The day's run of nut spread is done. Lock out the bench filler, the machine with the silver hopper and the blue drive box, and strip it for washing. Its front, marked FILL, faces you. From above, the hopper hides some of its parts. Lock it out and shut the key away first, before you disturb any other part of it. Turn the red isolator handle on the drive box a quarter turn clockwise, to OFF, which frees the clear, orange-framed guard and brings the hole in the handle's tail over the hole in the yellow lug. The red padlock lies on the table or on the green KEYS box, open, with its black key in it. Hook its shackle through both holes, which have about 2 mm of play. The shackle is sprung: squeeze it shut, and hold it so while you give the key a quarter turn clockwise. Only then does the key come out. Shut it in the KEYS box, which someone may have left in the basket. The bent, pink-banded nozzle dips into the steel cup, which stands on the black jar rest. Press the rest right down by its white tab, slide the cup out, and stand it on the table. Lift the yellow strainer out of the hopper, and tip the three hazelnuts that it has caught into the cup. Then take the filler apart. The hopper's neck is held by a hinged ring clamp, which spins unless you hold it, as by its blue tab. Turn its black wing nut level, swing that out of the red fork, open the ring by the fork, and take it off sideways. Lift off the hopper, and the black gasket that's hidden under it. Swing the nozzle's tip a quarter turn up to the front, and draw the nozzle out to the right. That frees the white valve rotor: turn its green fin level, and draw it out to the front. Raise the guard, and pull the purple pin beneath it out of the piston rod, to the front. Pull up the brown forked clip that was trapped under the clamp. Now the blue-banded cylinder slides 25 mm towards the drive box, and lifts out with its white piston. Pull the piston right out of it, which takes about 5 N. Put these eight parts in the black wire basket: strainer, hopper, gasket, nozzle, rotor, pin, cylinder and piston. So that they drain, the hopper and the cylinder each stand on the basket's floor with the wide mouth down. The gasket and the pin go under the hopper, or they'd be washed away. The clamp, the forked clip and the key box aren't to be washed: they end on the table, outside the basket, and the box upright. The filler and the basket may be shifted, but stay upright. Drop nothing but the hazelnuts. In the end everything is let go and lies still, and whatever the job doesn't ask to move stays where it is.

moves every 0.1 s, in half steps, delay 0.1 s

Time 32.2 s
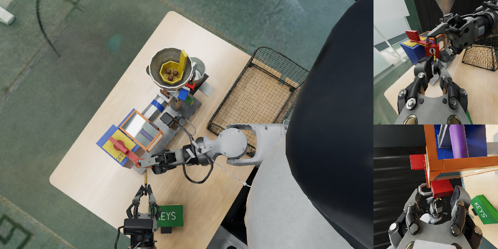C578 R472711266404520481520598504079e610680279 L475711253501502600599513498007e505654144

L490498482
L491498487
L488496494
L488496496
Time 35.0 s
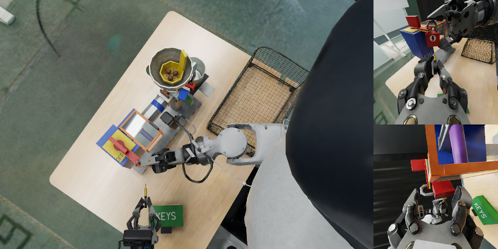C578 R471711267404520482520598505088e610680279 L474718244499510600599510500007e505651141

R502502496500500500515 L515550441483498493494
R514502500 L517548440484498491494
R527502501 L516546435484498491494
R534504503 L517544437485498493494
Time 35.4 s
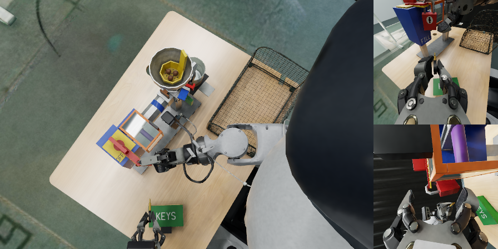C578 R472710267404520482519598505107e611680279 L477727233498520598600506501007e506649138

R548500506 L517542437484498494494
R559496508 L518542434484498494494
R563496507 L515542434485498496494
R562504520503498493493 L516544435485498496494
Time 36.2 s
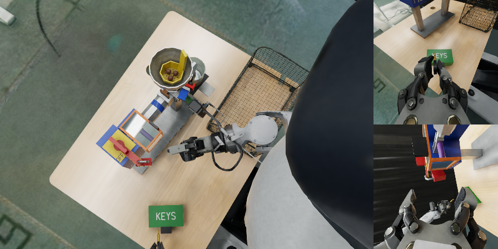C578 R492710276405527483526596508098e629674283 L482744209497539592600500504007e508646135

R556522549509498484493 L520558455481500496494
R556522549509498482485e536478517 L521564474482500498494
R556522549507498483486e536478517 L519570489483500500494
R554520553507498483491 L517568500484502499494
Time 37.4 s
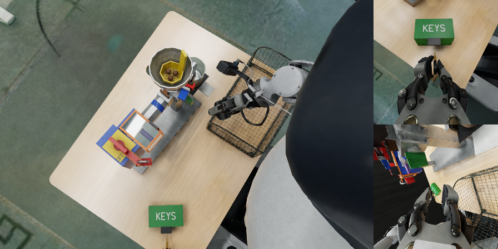C578 R521721307425564484559576526023e644664301 L487763202498556583600500503007e512653140

R500520553511496480484e474514540
R495524552512500482500e468518532
R493532553510502479500
R489532554511502480500
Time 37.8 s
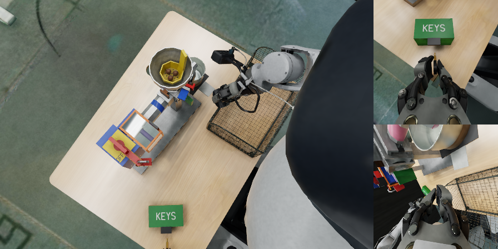C578 R522727318436576488570564532000e639666309 L487763202498556583600500503007e512653140

R491518533508500490500
R495516525506500491500
R500520524505502489500
R498520528506502491500
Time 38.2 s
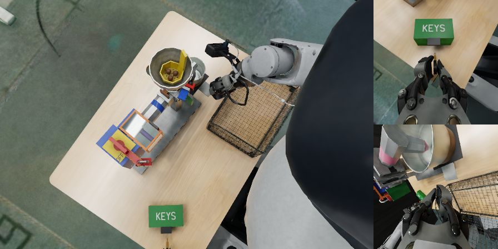C578 R520730325442582493575556535000e634669315 L487763202498556583600500503007e512653140

R500518522504502492500
R501514516504502492500
R502512513503500493500
R501512512501500494500e488508496
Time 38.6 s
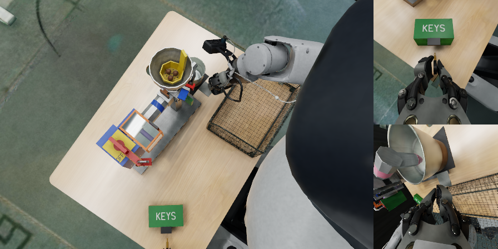C578 R520733330446584497578551535000e630670317 L487763202498556583600500503007e512653140

R502512513503500493500e488510494
R501510512
R500508510502502496500
R501508504
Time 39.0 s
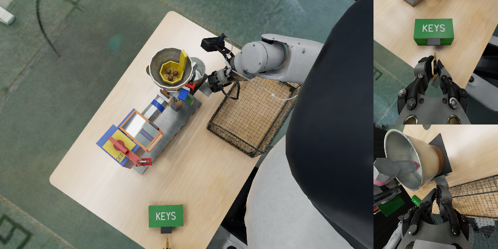C578 R519734333449586499580548536000e628671317 L487763202498556583600500503007e512653140

R502504499
R503504498
R504504499
R504504499
R503504498
R503504498
R504504499
R504504499
R503504498
R503504498
R504504499
R504504499
R503504498 L499502520
R503504498 L498502540500498500494
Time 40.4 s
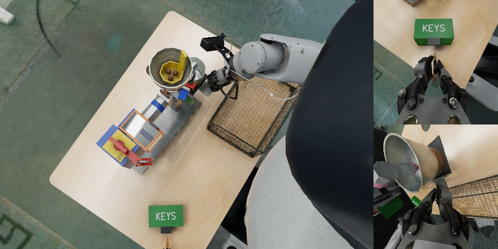C578 R519735333449586500581547536000e628671317 L487763202498556583600500503007e512653140

R504504499 L498496550
R504504499 L497494546
R503504498 L495482525
R503504498 L496468515
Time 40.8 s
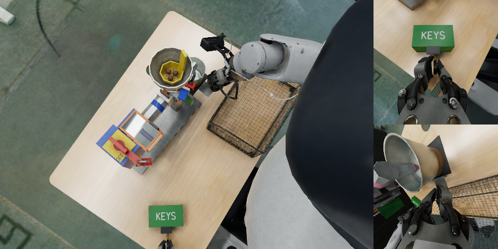C578 R519735333449586500581547536000e628671317 L487762210498556583600499504007e512653140

R503504498 L498460504
R504504499 L499456506
R504504499 L498444518
R503504498 L498434528
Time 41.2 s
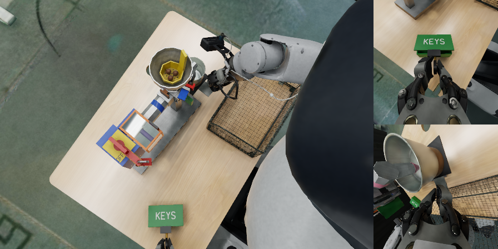C578 R519735333449586500581547536000e628671317 L487755211497556583600499504007e511647136

R503504498 L498434543
R502504499 L499442552
R503504501 L499458559
R503504501 L499470554
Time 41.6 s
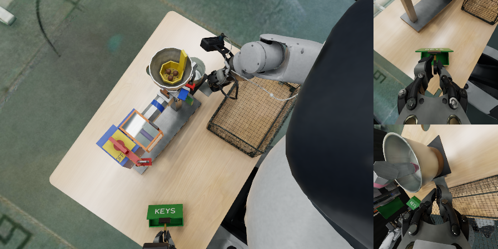C578 R519735333450586500581547536000e628671317 L486743220497557582600499504007e508640132

L496480547
L494486531
L495494525
L497498527
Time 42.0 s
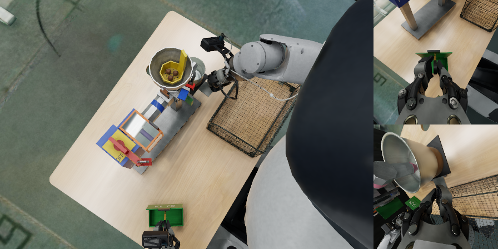C578 R519735333450587500581547536000e628671317 L486740227498556583600499503007e507640132

L499496530
L500498524
L500500522
L501500519
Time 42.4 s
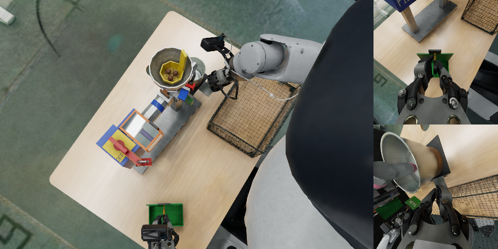C578 R519735333450587500581547536000e628671317 L486740231497556583600500504007e508642133

L501498519
L501498519
L503498515
L503498508
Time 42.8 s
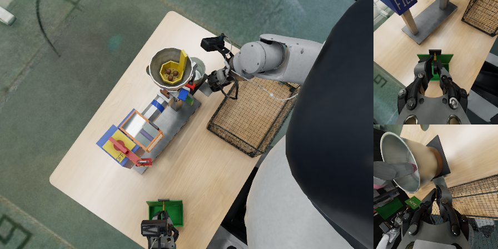C578 R520735333450587500581547536000e628671317 L485740234497556583600500504007e508644134

L503500505
L502500503
hold
hold
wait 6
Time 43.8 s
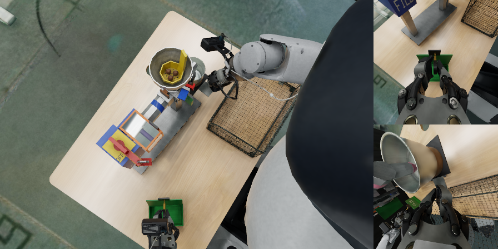C578 R520735333450587500581547536000e628671317 L486740234497556583600500504007e508644134

L500510476500504500494
L501518453500510500494
L499518457496508501494
L496512483496518501494
L497508499497532499494
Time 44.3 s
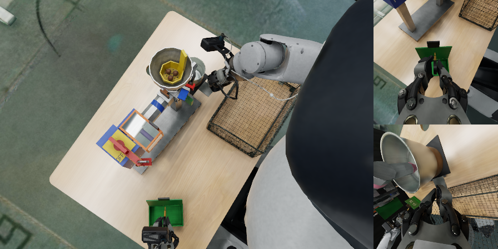C578 R520735333450587500581547536000e628671317 L487742229503556583600499497007e507643135

L487506502497536502494
L487506502497536502494
L491504501497536502494
L492506498498536504494
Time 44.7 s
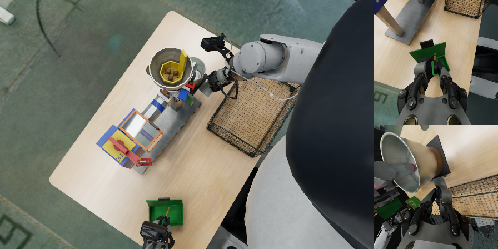C578 R520735333450587500581547536000e628671317 L487744229524558578596499471007e501646139

L493506497498538504494
L495508496498538504494
L492516498497536507494
L492524498496536508494
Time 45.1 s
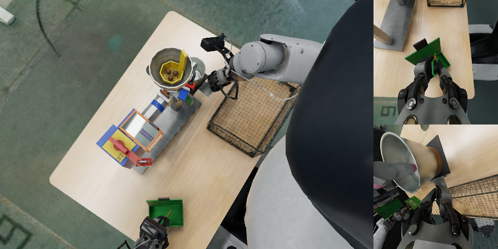C578 R520735333450587500581547536000e628671317 L487745227543560567584500446007e495649145

L492526503495528503494
L490520507496516501494
L492518506497510499494
L495516503498510501494
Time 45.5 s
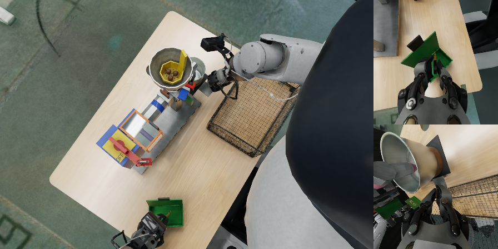C578 R520735333450587500581547536000e628671317 L486750228553563557573501432007e490652153

L497516502498510501494e477500526
L495514503497508499494e477498526
L493514500496510501494
L496510501498506501494
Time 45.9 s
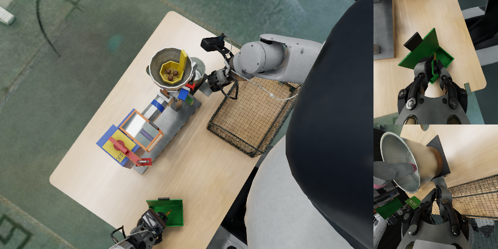C578 R520735333450587500581547536000e628671317 L486753229556564553568500427007e487653158

hold
hold
hold
hold
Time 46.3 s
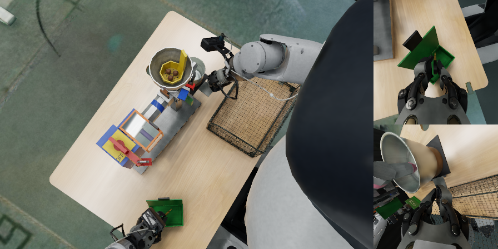C578 R520735333450587500581547536000e628671317 L485753229557564551567500426007e486654161

L502518499
L503532501
L503534501
L501528502
L500522500
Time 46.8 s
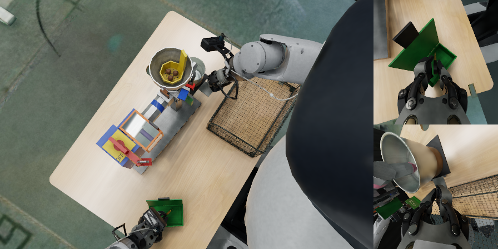C578 R520735333450587500581547536000e628671317 L486759229557564551567500426007e486657164

L501518502
L500510500
L500510500
L499512498
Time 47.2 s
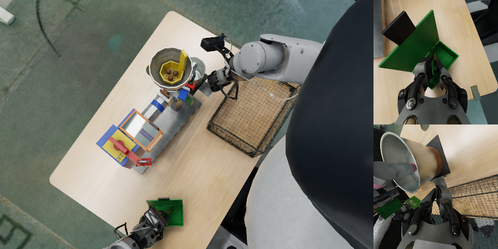C578 R520735333450587500581547536000e628671317 L486762229557564551567500426007e487659167

L500516500
L498514501
L498508501498500501518
L498502501498500501518
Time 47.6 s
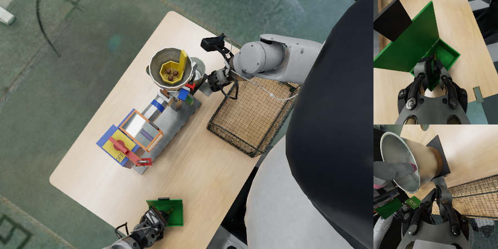C578 R520735333450587500581547536000e628671317 L486765229557564551567500426008e487660170

L500500500500500500514
hold
hold
hold
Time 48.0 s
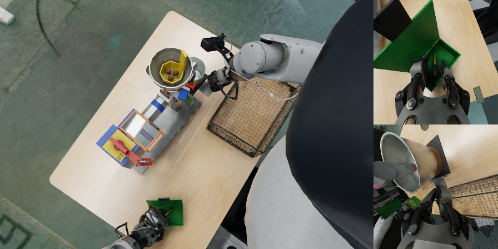C578 R520735333450587500581547536000e628671317 L486765229557564551567500426023e487660169

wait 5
L491466494
L484432487
L500418500495502511492
L529422517491504518492
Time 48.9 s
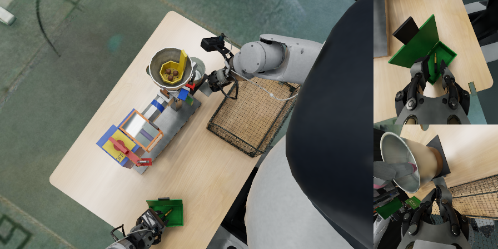C578 R520735333450587500581547536000e628671317 L484757228556566550567499426022e486655163

L543412541493510517488
L532410546489510515492
L513420564485508517492e483478497
L504436573482506520500e459480526
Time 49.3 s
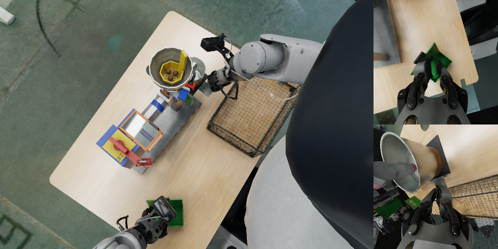C578 R520735333450587500581547536000e628671317 L490742235549577541564500423007e487648152

L493478571480504521494
L486514561484500519500
L491524547487498514500
L492526530492496510500e480504538
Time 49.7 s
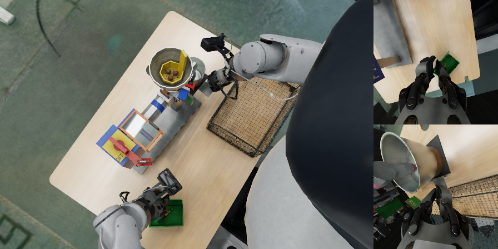C578 R520735333450587500581547536000e628671317 L488739247538588530564499423000e482649159

L493528522494496509500e476494531
L491528508493498507500
L494522512496498505500
L495518511496498505500
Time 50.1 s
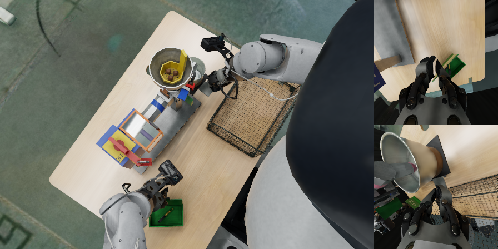C578 R520735333450587500581547536000e628671317 L486744252532591528566499425000e479650166

L496516508e480490521
L498512508498500504500e476484521
L493512505
L496512505497500502500
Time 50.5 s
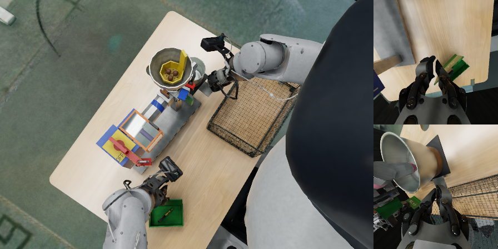C578 R520735333450587500581547536000e628671317 L485747253529592526567500426000e477650169

L497510507497498502500
L499506503e490492510
Le490490507
hold
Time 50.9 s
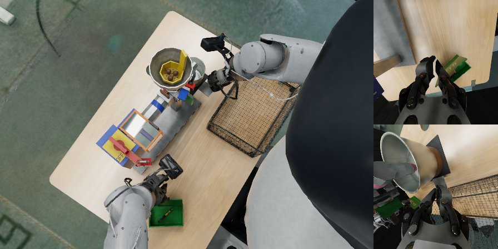C578 R520735333450587500581547536000e628671317 L485749254528593525568500427000e476650171

hold
hold
L500496468
L504492439
L504496449
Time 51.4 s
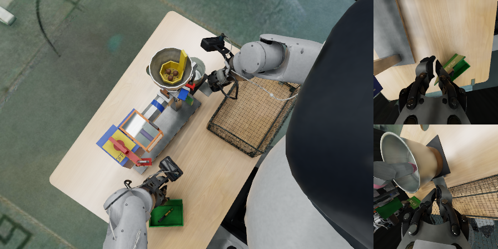C578 R520735333450587500581547536000e628671317 L485748251528593526568500427000e476648169

L508492451
L508486441
L504492449e496466466
L506502449e498468472
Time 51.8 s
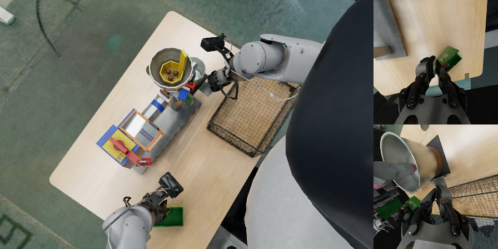C578 R520735333450587500581547536000e628671317 L485746240527593525568500427000e476643160

L505506441
L501508448
L505518451
L508528448
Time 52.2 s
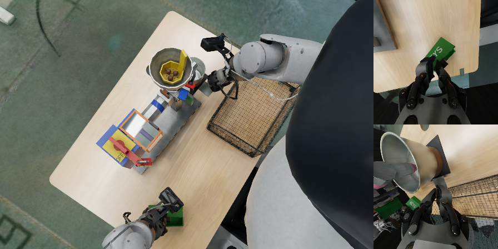C578 R520735333450587500581547536000e628671317 L485747231527593525568500427000e477638155

L508526451
L507536457
L503548462
L507540464
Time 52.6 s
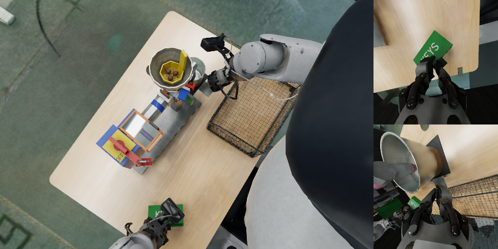C578 R520735333450587500581547536000e628671317 L486753223527593526568501427000e478638153

L508532480
L503534491
L505540487
L505536489
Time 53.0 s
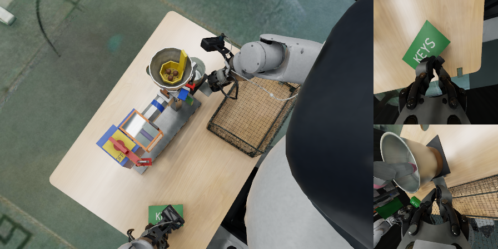C578 R520735333450587500581547536000e628671317 L486761218527593525568500427000e479640153

L507480495
L503428498
L499440503
L495476506
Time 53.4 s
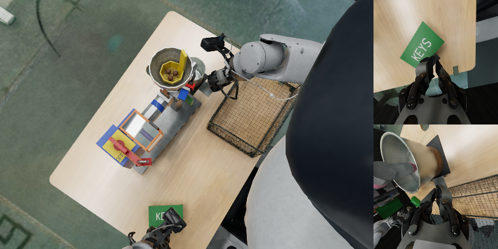C578 R520735333450587500581547536000e628671317 L487756217528593525568499427000e479637151

hold
hold
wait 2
R497516495498500501500
R493534493
